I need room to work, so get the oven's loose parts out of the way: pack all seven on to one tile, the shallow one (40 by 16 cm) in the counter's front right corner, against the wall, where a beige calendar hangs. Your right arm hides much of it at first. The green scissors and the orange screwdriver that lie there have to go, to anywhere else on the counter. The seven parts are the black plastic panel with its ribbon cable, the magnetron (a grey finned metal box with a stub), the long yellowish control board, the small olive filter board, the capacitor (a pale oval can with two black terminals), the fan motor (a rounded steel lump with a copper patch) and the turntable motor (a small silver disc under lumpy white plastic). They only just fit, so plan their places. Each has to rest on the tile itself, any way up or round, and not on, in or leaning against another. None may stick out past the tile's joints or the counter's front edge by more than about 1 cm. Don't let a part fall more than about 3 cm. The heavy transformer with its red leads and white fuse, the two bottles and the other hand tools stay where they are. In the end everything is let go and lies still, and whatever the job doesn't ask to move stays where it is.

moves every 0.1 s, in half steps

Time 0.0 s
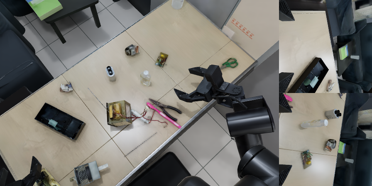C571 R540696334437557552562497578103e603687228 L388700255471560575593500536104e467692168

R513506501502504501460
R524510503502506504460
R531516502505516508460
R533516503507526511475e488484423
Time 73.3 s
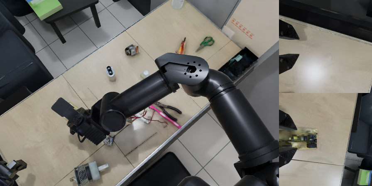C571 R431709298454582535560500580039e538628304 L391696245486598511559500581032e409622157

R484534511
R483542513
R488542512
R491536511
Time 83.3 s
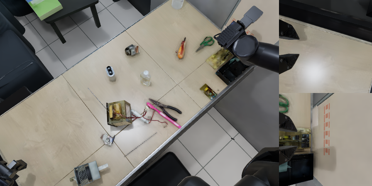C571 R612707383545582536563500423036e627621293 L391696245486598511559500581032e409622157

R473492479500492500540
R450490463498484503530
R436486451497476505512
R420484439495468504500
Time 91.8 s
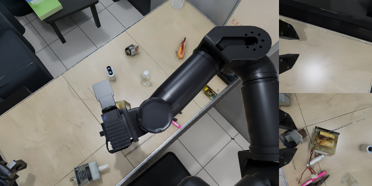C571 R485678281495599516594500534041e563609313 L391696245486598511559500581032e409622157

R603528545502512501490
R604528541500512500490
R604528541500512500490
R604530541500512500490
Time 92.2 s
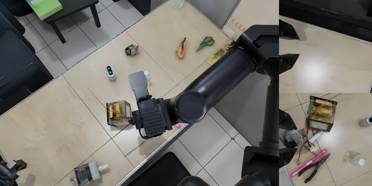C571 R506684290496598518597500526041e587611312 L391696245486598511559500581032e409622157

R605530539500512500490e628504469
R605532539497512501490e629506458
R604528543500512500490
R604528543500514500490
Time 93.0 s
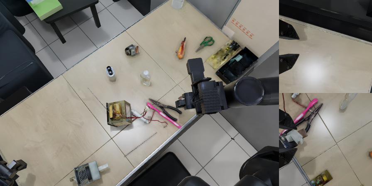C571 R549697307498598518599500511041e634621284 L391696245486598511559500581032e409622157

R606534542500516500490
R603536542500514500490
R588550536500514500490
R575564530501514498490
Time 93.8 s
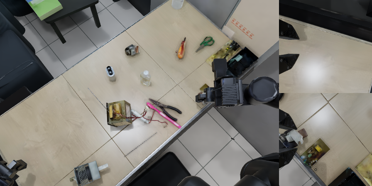C571 R572717317501598517600500497041e644625268 L391696245486598511559500581032e409622157

R503516499
R503506499
hold
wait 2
R499510502
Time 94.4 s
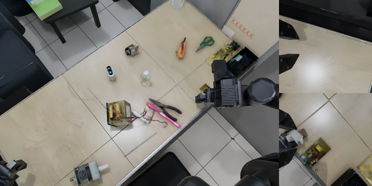C571 R572719316501598517600500496041e644625269 L391696245486598511559500581032e409622157

R498518503
R502524501
R502526501
R501522498
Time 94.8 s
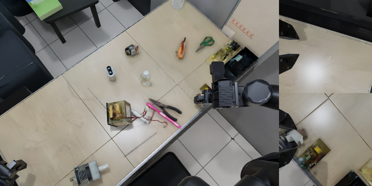C571 R572723317500598518600500496041e643625271 L391696245486598511559500581032e409622157

R501516498
R503508499
hold
hold
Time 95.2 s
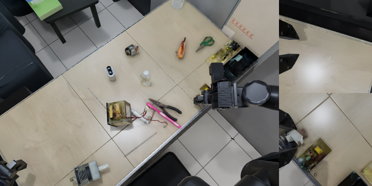C571 R572725317501598517600500496041e642625271 L391696245486598511559500581032e409622157

hold
R500498500500502500516
R500498500500502500516
R500492500500500500514
R500484500500500500506
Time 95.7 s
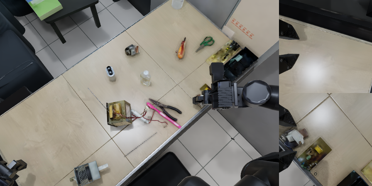C571 R573724317501599517600500496055e643625271 L391696245486598511559500581032e409622157

R499466502
R497452501
R495446504
R497446505
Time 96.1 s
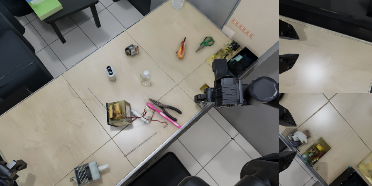C571 R573715316501599516600499496055e644625268 L391696245486598511559500581032e409622157

R497466505
R497488505
hold
hold
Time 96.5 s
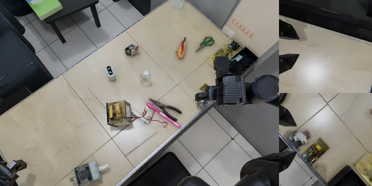C571 R572713316501598517600500496055e644625267 L391696245486598511559500581032e409622157

R499484502500500500540
R499472502500500500540
R493450508504500500533
R489436510506498501515
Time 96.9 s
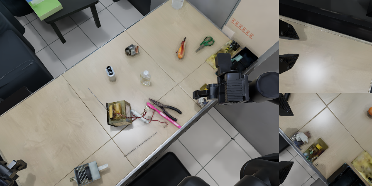C571 R572706317501598518600499496095e644625267 L391696245486598511559500581032e409622157

R464434530508496502505
R444436548509498501500
R421462562510496499500
R409488571509494501500
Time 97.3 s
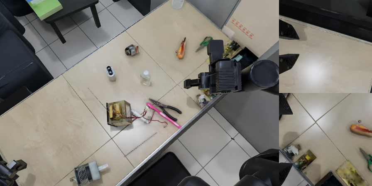C571 R560696327500597523600500498098e638622279 L391696245486598511559500581032e409622157

R403502570507494500500
R405506569507496500500
R406508568507494500500
R408510569508496498500
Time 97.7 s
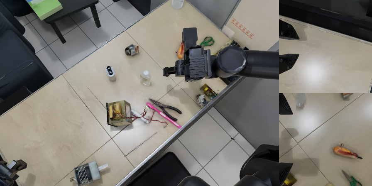C571 R540697342499596529600500501098e621617298 L391696245486598511559500581032e409622157

R408510569507496500500
R407510566505496499500
R408508569507496500500
R405508569509496501500
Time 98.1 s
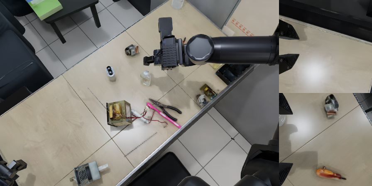C571 R520698356498594534600501504098e601614309 L391696245486598511559500581032e409622157

R407510570507496500500
R405510569507496500500
R407510570507498500500
R408514569507498500500
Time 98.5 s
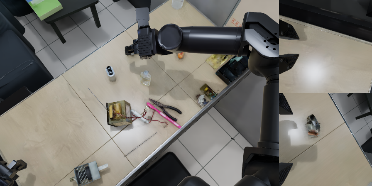C571 R501700371497592539600500507098e580614314 L391696245486598511559500581032e409622157

R429526558507498500500
R449538547505498499500
R477540531
R494532515
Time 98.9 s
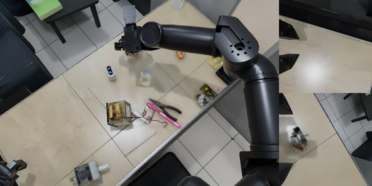C571 R492706379496591542600500508098e565618314 L391696245486598511559500581032e409622157

R501518505
R500508500
hold
hold
R498512503502496501500
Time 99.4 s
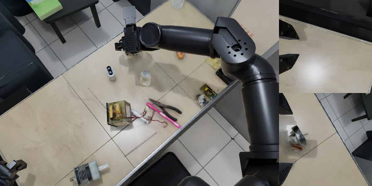C571 R492708380496591542600500509098e564619314 L391696245486598511559500581032e409622157

R498522508502492501500
R503536511498492499500
R501542514498494499500
R501546514
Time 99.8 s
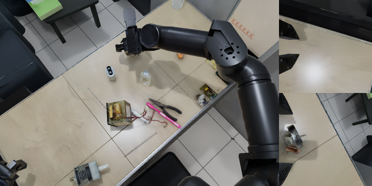C571 R491715383493591542599501514098e561622313 L391696245486598511559500581032e409622157

R502548513
R501542510
R502536508
R501526505
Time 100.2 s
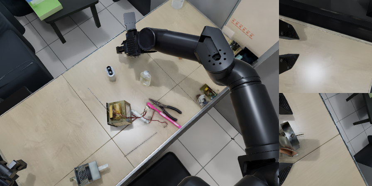C571 R491722385494591542599501514098e557626312 L391696245486598511559500581032e409622157

R502518504
R501508503
hold
hold
